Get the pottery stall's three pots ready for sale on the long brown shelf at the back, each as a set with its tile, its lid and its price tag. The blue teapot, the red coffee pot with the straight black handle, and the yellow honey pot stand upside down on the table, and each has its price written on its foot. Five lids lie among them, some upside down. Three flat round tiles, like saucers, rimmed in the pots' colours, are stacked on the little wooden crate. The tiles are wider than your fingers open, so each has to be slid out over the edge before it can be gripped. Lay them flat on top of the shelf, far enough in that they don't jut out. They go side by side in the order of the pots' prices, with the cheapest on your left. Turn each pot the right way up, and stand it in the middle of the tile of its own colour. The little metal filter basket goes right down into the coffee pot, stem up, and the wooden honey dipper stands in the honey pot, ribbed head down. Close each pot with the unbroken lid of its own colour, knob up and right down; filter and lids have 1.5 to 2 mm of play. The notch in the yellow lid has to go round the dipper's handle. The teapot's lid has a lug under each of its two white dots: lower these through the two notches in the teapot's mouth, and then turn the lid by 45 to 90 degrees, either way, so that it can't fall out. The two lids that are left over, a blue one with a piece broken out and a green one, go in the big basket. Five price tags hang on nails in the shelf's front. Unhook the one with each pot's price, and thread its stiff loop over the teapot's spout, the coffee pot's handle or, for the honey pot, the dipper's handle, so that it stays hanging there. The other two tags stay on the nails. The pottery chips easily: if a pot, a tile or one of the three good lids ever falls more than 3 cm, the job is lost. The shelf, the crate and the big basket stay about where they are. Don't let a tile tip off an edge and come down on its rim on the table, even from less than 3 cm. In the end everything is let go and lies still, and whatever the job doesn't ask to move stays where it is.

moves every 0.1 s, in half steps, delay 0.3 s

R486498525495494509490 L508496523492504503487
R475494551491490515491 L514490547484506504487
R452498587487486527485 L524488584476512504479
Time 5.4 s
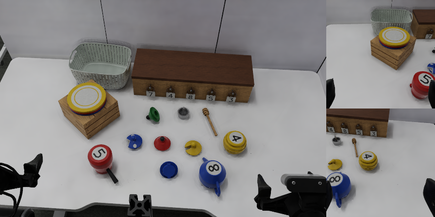C552 R559660331498544590600498503100 L417659345506550586600499494100

R434500609483484538489 L533484611472516505485
R413512621480488546485 L535496635466518505480
R397524624479492552490 L534508649464522505486
R380530616477500556485 L529524656462524506479
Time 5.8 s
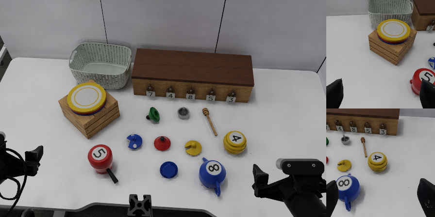C552 R554660339488549586599508509084 L418660353506561579600501491079

R374534608479506554489 L525534658462526504485
R363532597481508554485 L521544657466530503479
R354528590483510556490 L521552655468534501485
R347524579485510556485 L518560649472536499489
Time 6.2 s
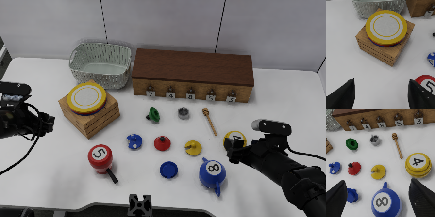C552 R536665357468556576592538511065 L423663374512579560598501479052

R342522573487512557489 L519564641474538496495
R339522565488512559490 L516568631480536496500
R337520564490512561495 L516570621484534496500
R337522560492508561500 L514568603489530495500
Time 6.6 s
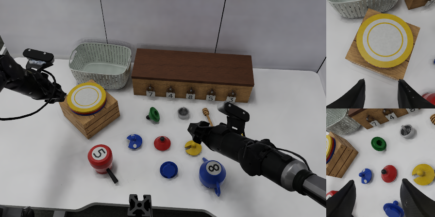C552 R509672373454555570575566498043 L426674402522590538591495460032

R337522558496506561500 L512566589491526495500
R344528555498504558500 L512552563496518496500
R352532554501502558500 L510540545496512496500
R374536548503502552500 L508522523498508496500
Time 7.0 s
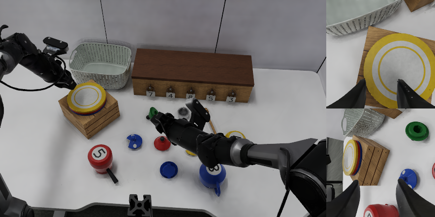C552 R483677384443543570549586487039 L427687421529592527583490445031

R392536542505502548500 L507508511498504496500
R419528532506500538500 L508500503
R440522524505500530500 L506500501
R467508513506500518500 L506500501
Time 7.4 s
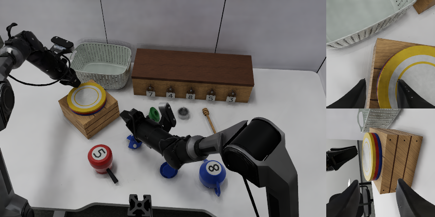C552 R463685392436526572522596485039 L427692426530592524580489441031

R482498506505498510500 L506500501
R490492501504498504500 L504500502
R492492501
R492494501
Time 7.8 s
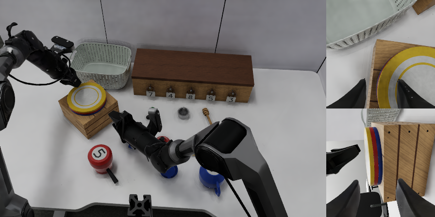C552 R457689395434518573511598486039 L428692426531592524580489441031

R492494501
R494496501
R496498498
hold
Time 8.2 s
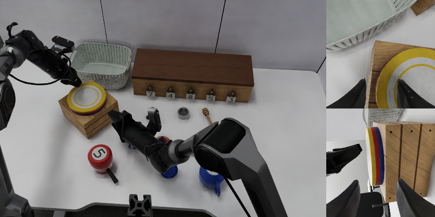C552 R456688396434516573510599487039 L428692426532592523580488441031

hold
hold
hold
L504506500
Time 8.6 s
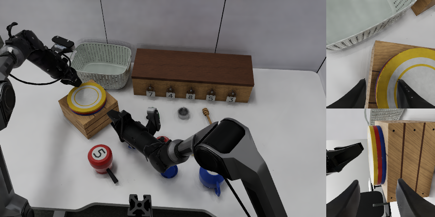C552 R456688395433516573510599488039 L428692426532592523580488441031

L506512499500502500500
L506520499
L506528497
L506530497500502502500
L506528499
L506518499
L506510499
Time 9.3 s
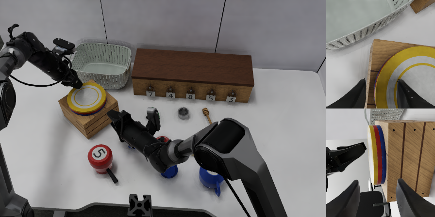C552 R456688395433516573510599488039 L428695426532592522579487440031

L510506495
L513506491
L521506484
L528508475
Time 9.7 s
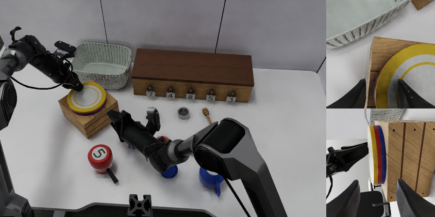C552 R456688395433516573510599488039 L428696426532592522579487440031

L531508469
L531508469
L524506476
L522508478
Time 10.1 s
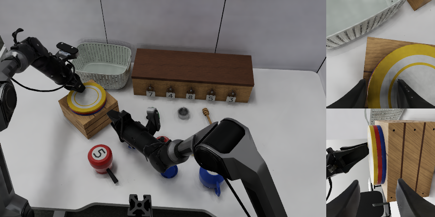C552 R456688395433516573510599488039 L431696424532592523579488440031

L520508478
L520508478
L520508478
L520508478
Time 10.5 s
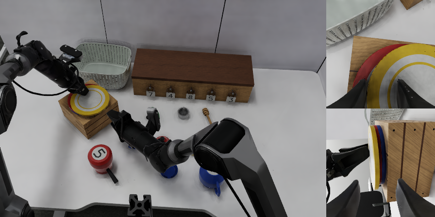C552 R456688395433516573510599488039 L434696421531592524579489439031

L520508478
L516506480
L513508485
L509508489
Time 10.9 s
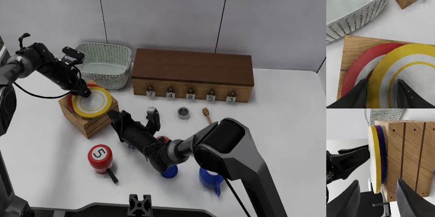C552 R456688395433516573510599488039 L436696419531592524579489439031

L507506489
L507506489
L507506491
L507506491
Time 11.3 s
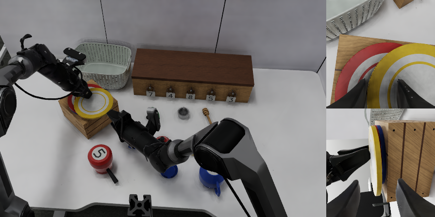C552 R456688395433516573510599488039 L437696418531592524579489439031

L505506493
L504506496
L502506496
L500506496
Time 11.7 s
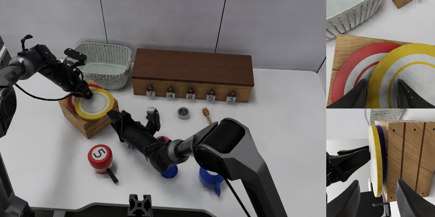C552 R456688395433516573510599488039 L437696418531592524579489440031

L500504498
L500504498
L500504498
L500504498
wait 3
R493500509 L496492502
R486500517 L492482505
R476502526500500502500 L474472525
R473506531 L460462540
R482510522 L462462540
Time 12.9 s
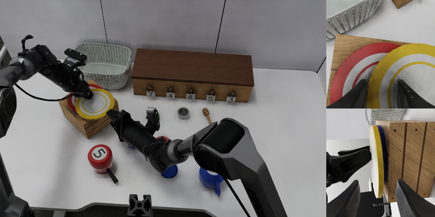C552 R454687397433514573509599489039 L438696417531592524579488440031

R486512519 L454466545506496499500
R486512519 L454472545508496501500
R486510519 L456474544508498501500
R491510515 L463474538508498501500
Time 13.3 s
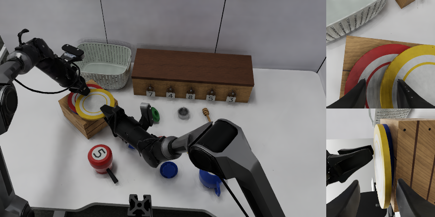C552 R450687400432513573507599490039 L434694421532593520578486440031

R493510515 L474474527508500501500
R492510517 L482476520508500501500
R495510515 L485476515508500501500
R501508510 L485474515508500501500
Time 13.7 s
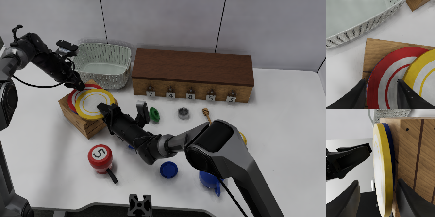C552 R447688402432513572507599489039 L430694425532593520579486441031

R505508508 L485474515508498501500
R505502506 L486474517508498501500
R505496506 L487478513508498501500
R505494506 L491484509
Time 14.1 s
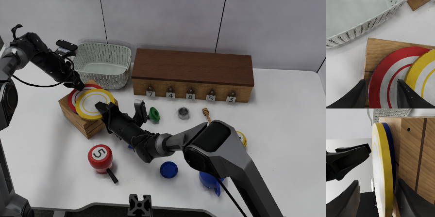C552 R446688403432513572507599489039 L430694425532593520579486440031

R505488506 L496490504
R505480506 L498490502
R505476506 L500492502
R505478506500500500461
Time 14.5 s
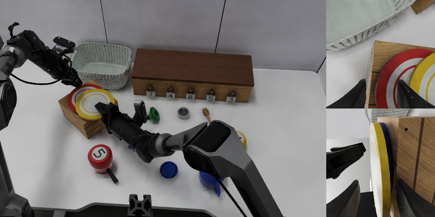C552 R446689403432514572509599488039 L428693427532592522579487441031

R505484506500502500461
R505488506500502500477
R505488506500502500493
R506500503498502498494
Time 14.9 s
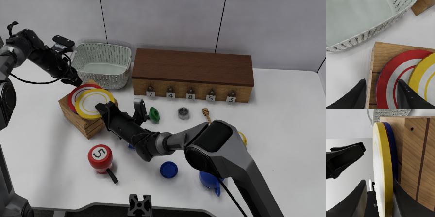C552 R446687403432514572509599489008 L428692427531592523579488440031

R507498505498502500494
R506498503498502500494
R506498503
R504500504
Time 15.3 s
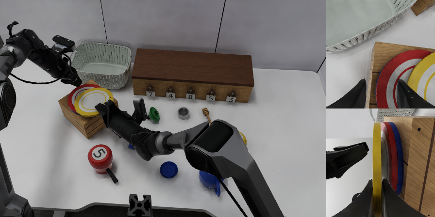C552 R445686403432514572509599489007 L428692427531592523579488440031

R504500504
R504500502
R504500502
hold
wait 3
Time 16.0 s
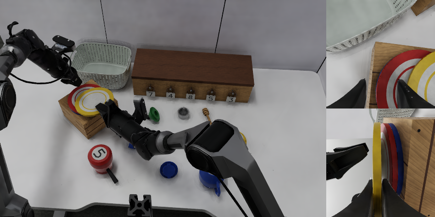C552 R446686404432514572509599489007 L428692427531592523579488440031

R514480497
R528462495502502500494
R557448513506510497494
R579436531512514499494
R606432554514520497494
R625432572516524496494
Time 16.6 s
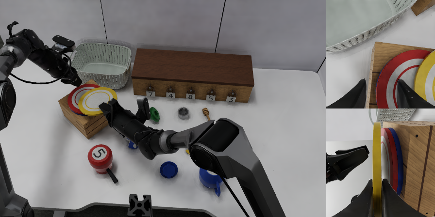C552 R450684403434516573510599488007 L428692427531592523579488440031

R617436593510522495494
R605442609503518494494
R576468625491514495494
R555486637484512496494
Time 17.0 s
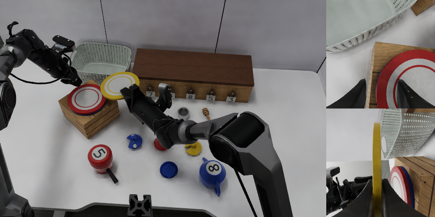C552 R468675413444514581511599490007 L428692427531592523579488440031

R546512622484516498494
R546540600484518498494
R540544564488516497494
R534534543494514499494
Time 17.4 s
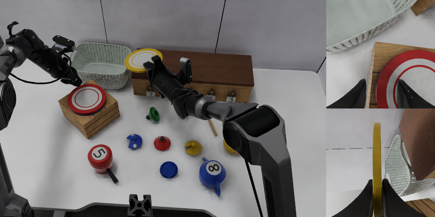C552 R484670438455521587511598482007 L428692427531592523579488440031

R518512524500508500494
R503496514
R495490509
R490488505506498499494
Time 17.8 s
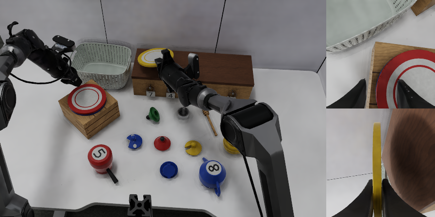C552 R492679447463529589510596473007 L428692427531592523579488440031

R492488505
R492490505
R492490505
R494494503
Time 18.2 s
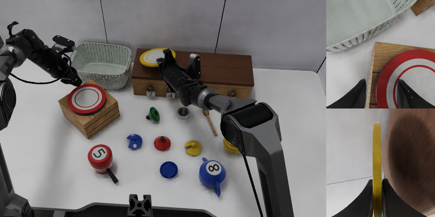C552 R492678447464528589509596473007 L428692427531592523579488440031

R494494501
R496496500
hold
hold
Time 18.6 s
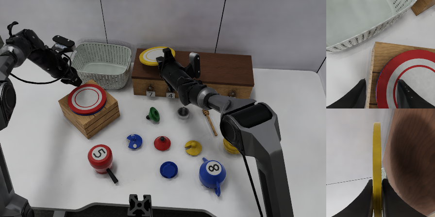C552 R492678448463527589509596474007 L428692427531592523579488440031

hold
hold
R496504498
R492510499
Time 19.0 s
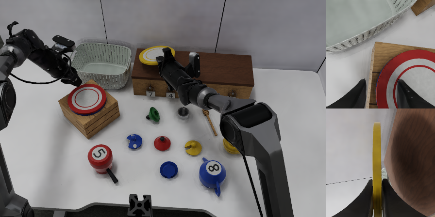C552 R491677448463527589510596475007 L428692427531592523579488440031

R490516501
R486522501
R486522501
R488518499
R494510499498500502514
